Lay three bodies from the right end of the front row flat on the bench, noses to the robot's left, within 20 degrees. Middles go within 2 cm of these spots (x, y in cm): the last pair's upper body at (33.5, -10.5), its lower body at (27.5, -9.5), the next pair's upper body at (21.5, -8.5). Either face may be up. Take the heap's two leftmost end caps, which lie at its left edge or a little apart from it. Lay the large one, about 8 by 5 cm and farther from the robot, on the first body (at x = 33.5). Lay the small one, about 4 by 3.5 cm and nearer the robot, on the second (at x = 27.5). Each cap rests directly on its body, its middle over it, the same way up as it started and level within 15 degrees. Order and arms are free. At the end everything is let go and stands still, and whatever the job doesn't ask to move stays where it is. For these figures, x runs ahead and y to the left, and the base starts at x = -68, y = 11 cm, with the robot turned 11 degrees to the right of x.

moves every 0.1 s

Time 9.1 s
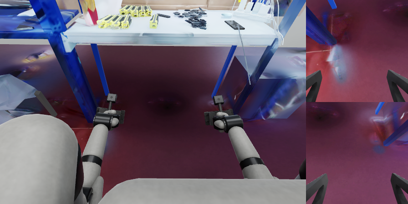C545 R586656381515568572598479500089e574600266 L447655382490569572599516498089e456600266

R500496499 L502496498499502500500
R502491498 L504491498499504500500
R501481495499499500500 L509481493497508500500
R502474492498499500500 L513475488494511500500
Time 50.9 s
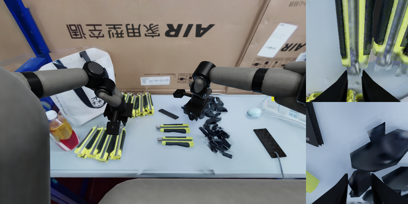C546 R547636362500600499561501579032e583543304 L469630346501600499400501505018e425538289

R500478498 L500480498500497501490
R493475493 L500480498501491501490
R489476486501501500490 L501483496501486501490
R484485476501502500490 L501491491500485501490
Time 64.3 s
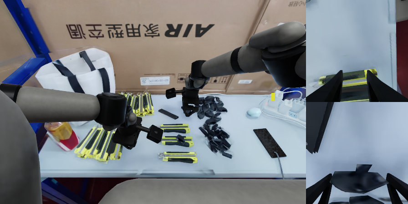C546 R542636373500600499509501600075e559528308 L482623320500600500476500403032e421527280

R500484499
R498477497
R494476489500506500490
R490479480500510499490
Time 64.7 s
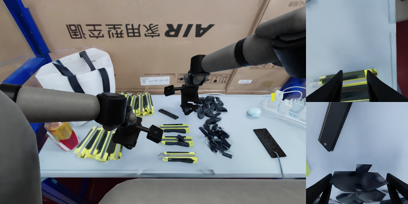C546 R539630369500600499513502599075e560522307 L482623320500600500476500403032e421527280

R484486472500512499490
R480490471501512500490
R481493472501512500490
R484496473500511500490
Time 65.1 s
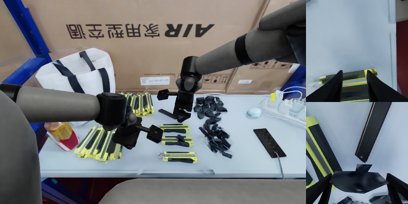C546 R531628357499600499528501596075e561518305 L482623320500600500476500403032e421527280

R486497477500510500490
R489498481500509500490e508503501
R491499484499508499490e508505502
R496501488498505500490
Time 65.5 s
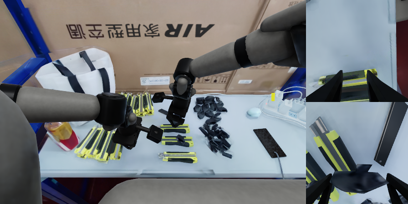C546 R526628351500600500538500593075e563519306 L482623320500600500476500403032e421527280

R497503489498505500490
R497502492500506500490
R496502491499505500490
R496503491498504500490
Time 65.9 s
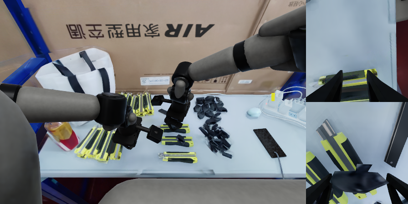C546 R525630348500600500543500590075e564521306 L482623320500600500476500403032e421527280

R497502493499504500490
R497501494499503500490
R499502495499503500490
R499503497499503500490
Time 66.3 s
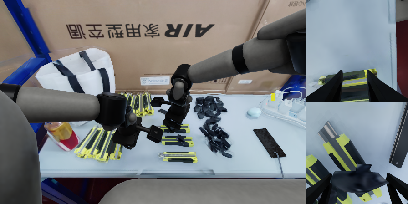C546 R524631346499600500547500588075e564522306 L482623320500600500476500403032e421527280

R499502498
hold
R500498499
R500498499
R500498499
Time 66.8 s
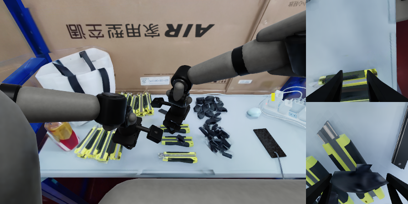C546 R524632346499600500548501588075e564523307 L482623320500600500476500403032e421527280

R500498499
hold
hold
hold
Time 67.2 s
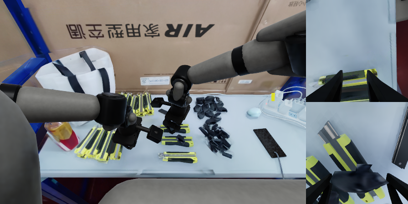C546 R524632346499600499548501588075e564523307 L482623320500600500476500403032e421527280

R500499499500501500515
R500499499500501500515
R500499500500500500514
hold
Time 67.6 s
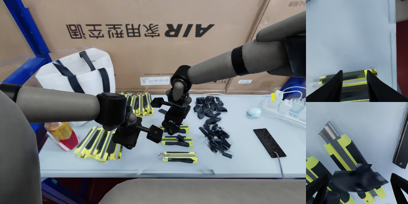C546 R524632346499600499549501587088e564523307 L482623320500600500476500403032e421527280

hold
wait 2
R500495501
R500492500
R504483501
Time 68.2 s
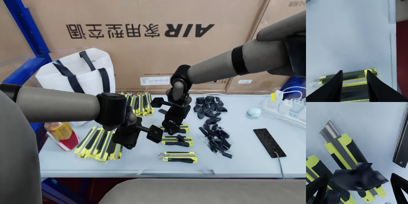C546 R524631345500600499548501588088e565522306 L482623320500600500476500403032e421527280

R508474503
R518467506
R526465506
R531468506
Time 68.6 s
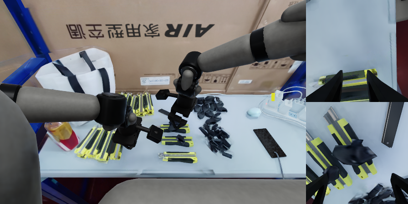C546 R530619346498600498549503587088e569514303 L482623320500600500476500403032e421527280

R534472507
R525481504
R516487504e511492493
R507493502e507498497
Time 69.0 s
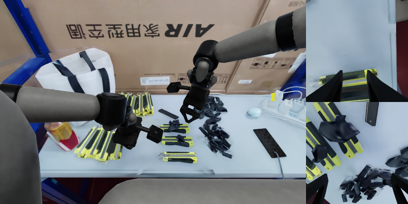C546 R539613348500600499549501587088e574508299 L482623320500600500476500403032e421527280

R501496500
R502500499
hold
hold
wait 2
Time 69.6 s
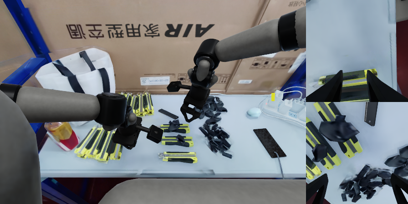C546 R539613348499600499549501587088e574508298 L482623320500600500476500403032e421527280

hold
hold
hold
hold
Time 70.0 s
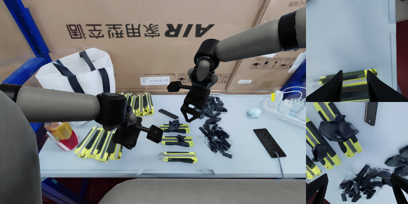C546 R539613348499600499549501587088e575508298 L482623320500600500476500403032e421527280

hold
hold
hold
hold
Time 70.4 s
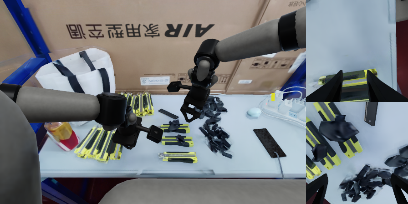C546 R539613348499600499549501587088e575508298 L482623320500600500476500403032e421527280

hold
hold
hold
hold
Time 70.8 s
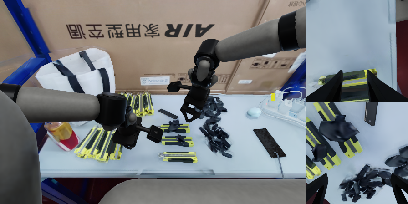C546 R539613348499600499549501587088e575508298 L482623320500600500476500403032e421527280

done
